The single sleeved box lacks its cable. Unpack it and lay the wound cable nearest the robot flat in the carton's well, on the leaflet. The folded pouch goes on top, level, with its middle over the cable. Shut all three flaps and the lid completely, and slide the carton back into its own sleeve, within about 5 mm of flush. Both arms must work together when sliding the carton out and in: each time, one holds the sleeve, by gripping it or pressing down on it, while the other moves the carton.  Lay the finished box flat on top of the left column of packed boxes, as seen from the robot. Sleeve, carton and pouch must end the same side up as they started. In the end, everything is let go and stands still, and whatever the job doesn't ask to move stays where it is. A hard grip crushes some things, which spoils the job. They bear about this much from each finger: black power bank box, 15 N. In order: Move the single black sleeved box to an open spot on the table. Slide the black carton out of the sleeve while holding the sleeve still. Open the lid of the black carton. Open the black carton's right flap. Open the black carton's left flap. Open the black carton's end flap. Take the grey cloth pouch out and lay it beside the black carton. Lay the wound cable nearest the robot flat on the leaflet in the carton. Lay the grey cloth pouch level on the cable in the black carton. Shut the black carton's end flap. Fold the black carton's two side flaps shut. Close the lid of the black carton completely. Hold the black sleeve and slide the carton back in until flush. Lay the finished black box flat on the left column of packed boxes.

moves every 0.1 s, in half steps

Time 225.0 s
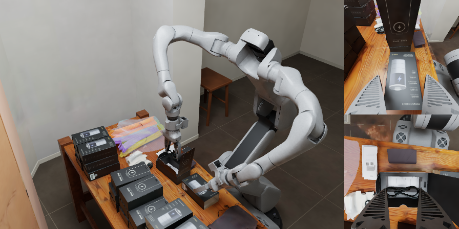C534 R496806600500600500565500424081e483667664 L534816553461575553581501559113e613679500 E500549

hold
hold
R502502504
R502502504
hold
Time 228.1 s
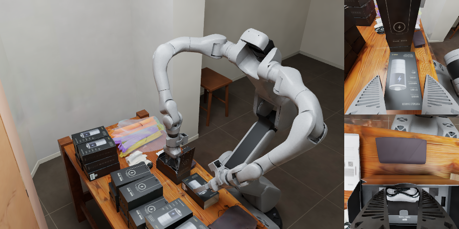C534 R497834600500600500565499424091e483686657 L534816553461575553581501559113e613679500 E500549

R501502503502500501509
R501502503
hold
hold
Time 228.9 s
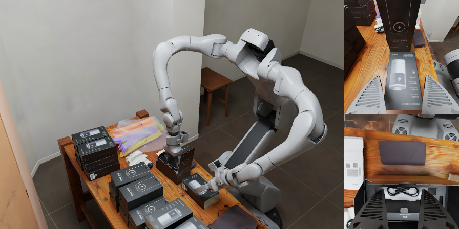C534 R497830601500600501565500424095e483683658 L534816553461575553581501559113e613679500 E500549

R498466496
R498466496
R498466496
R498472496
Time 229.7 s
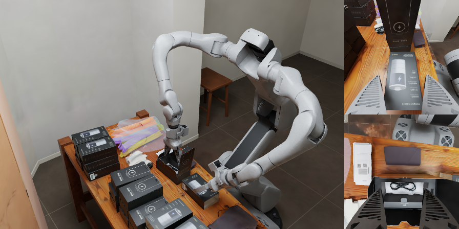C534 R497819601501600501565500424107e482675661 L534816553461575553581501559113e613679500 E500549

R499466497
R499472497
R499470497499500502509
R499468497499500502509
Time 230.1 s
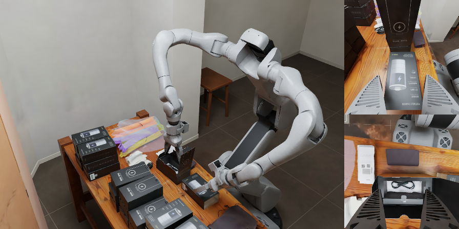C534 R497814601500600501565500424113e482671662 L534816553461575553581501559113e613679500 E500549

R499466497500500500505
R498466496
R499466497
R499470497
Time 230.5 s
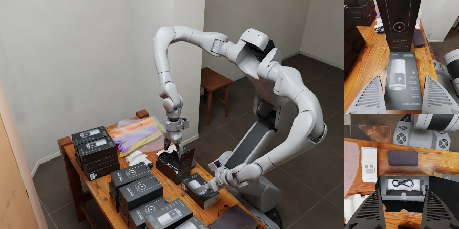C534 R497808601501600501565500424115e483668664 L534816553461575553581501559113e613679500 E500549

R499482497
R499492497
hold
hold
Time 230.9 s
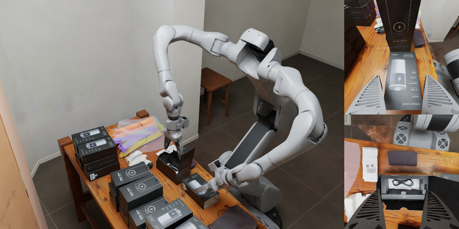C534 R497807601500600501565500424115e483667664 L534816553461575553581501559113e613679500 E500549

hold
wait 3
R510500507e501494503
R535502526e503482507
R561502549e505470513
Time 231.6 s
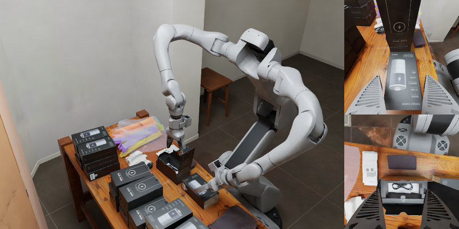C534 R503807605501600501565500424115e483665665 L534816553461575553581501559113e613679500 E500549

R576494559e507462514
R570490557e508462513
R546490539e506472509
R517494514e502486504
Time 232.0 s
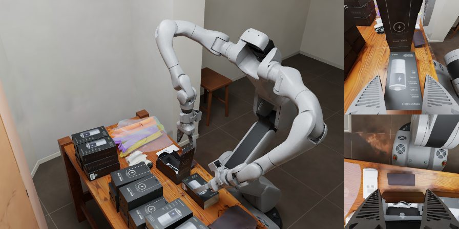C534 R515805615501600501565500424115e484659667 L534816553461575553581501559113e613679500 E500549

hold
R496502499
R496502499
R496502499
R496502499
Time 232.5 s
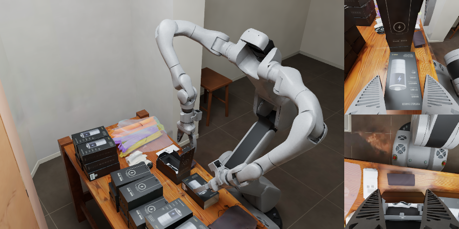C534 R515805615501600501565500424115e485659667 L534816553461575553581501559113e613679500 E500549

hold
hold
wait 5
R500512500e497514501
R498546496e489548498
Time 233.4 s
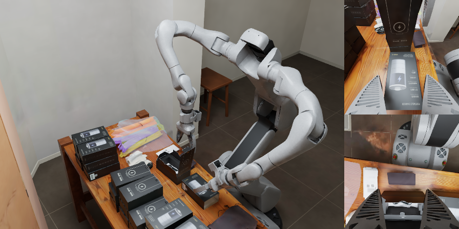C534 R514807614500600500566500425115e484662667 L534816553461575553581501559113e613679500 E500549

R499582494e483588496
R507606500e486610500
R515604513e492606504
R518574517e498574506
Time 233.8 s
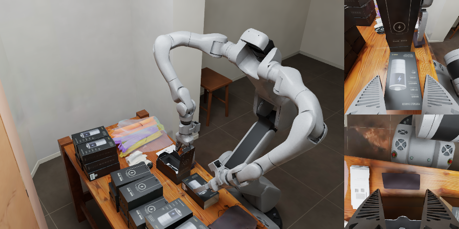C534 R514825614500600500566500425115e482678667 L534816553461575553581501559113e613679500 E500549

R512534511e499534504
R506510502
hold
hold
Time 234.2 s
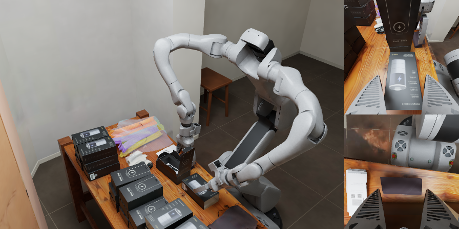C534 R515828615500600501565500424115e482682667 L534816553461575553581501559113e613679500 E500549

hold
hold
hold
hold
R500506500
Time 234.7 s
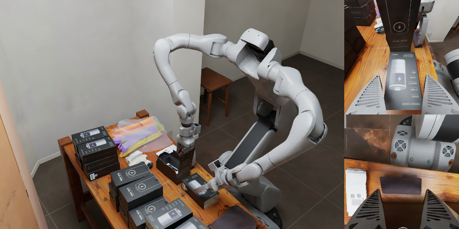C534 R515828615500600501565500424115e482682667 L534816553461575553581501559113e613679500 E500549

R500512500
R503516499
R503514499
R503512499
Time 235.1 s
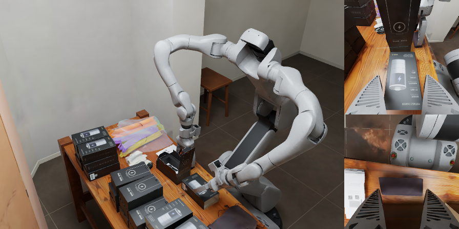C534 R514831615500600501565500424115e482684666 L534816553461575553581501559113e613679500 E500549

R503512499
R503512499
R503510499
R503508499
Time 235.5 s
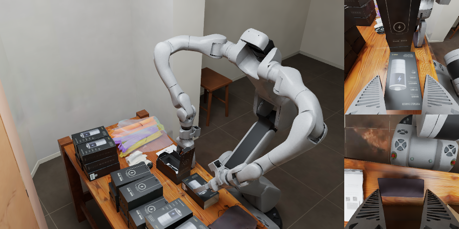C534 R514833615500600501565500424115e482686666 L534816553461575553581501559113e613679500 E500549

R503508499
R501508498
R503506499
R504506498
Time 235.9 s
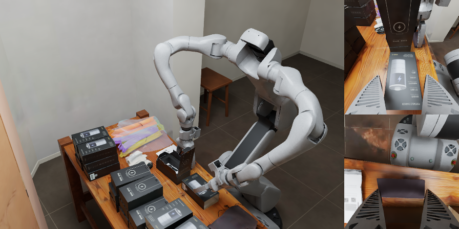C534 R514834615500600501565500424115e482687665 L534816553461575553581501559113e613679500 E500549

R504506498
R501506498
R501506498
R503504499
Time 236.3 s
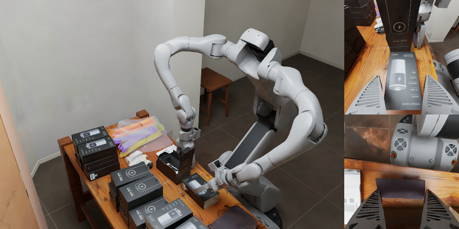C534 R514835615500600501565500424115e482688665 L534816553461575553581501559113e613679500 E500549

R503504499
R503506499
R503504499
R503504499
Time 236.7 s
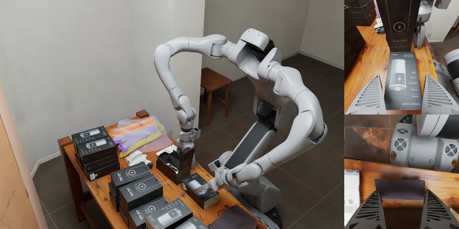C534 R515836615500600501565500424115e482688665 L534816553461575553581501559113e613679500 E500549

R501506498
R501504498
R503502499498500499495
R503500499498500499495
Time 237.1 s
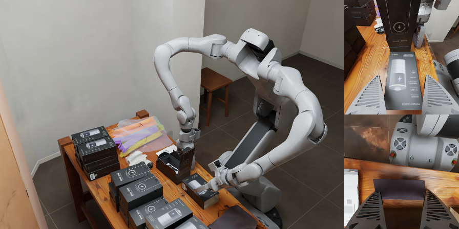C534 R514836615500600500565500424112e482689665 L534816553461575553581501559113e613679500 E500549

R503500502500500500495
R503500502500500500495
R502500504500500500495
R502502504500500500495
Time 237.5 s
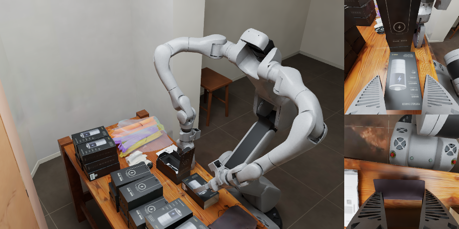C534 R515836615500600500565500424106e482689665 L534816553461575553581501559113e613679500 E500549

R502500501500500500495
R502500501500500500495
R502500501500500500495
R500500500500500500509
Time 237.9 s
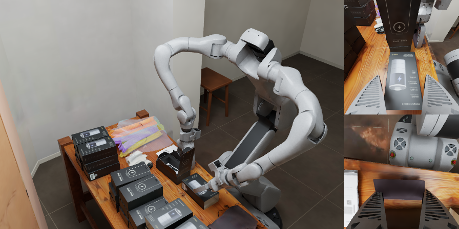C534 R515836615500600500565500424105e482688665 L534816553461575553581501559113e613679500 E500549

hold
hold
hold
R496466499e498476506
R491392499502502501500e495422528
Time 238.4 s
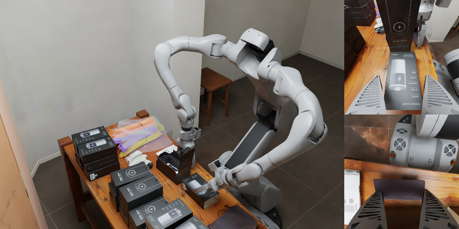C534 R515831616501600501565500424105e482685667 L534816553461575553581501559113e613679500 E500549

R494336498e501384549
R498354489497498501500e506400548
R495424487e506450526
R496476492
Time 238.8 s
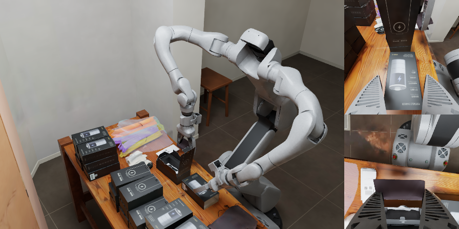C534 R515810615500600500566500425105e483670673 L534816553461575553581501559113e613679500 E500549

R499494497
R501496498
hold
hold
hold
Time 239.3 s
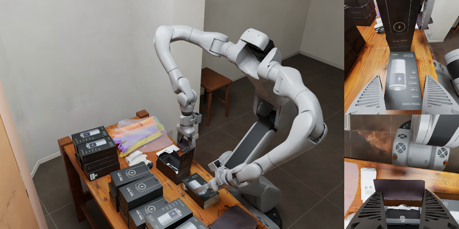C534 R515810615500600500566500424105e483670673 L534816553461575553581501559113e613679500 E500549

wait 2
R491498492
R484494484
R478494483
R479498481
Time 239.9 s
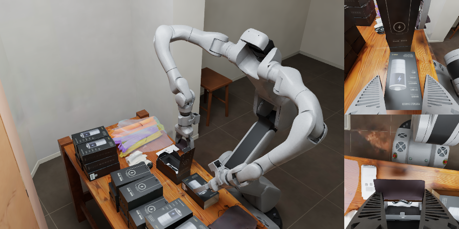C534 R512809612500600500565500424105e483669672 L534816553461575553581501559113e613679500 E500549

R476500479
R477502480
R479502481
R482502480
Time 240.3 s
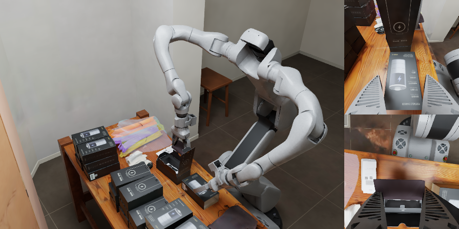C534 R507808608500600500565500424105e483669670 L534816553461575553581501559113e613679500 E500549

R486504485
R486504485
R482504483
R479504481
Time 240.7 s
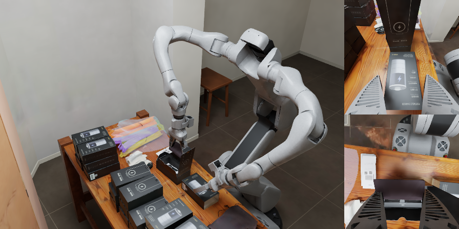C534 R503808605500600500565500424105e483669668 L534816553461575553581501559113e613679500 E500549

R481504482
R482502480
R486502485
R488514489
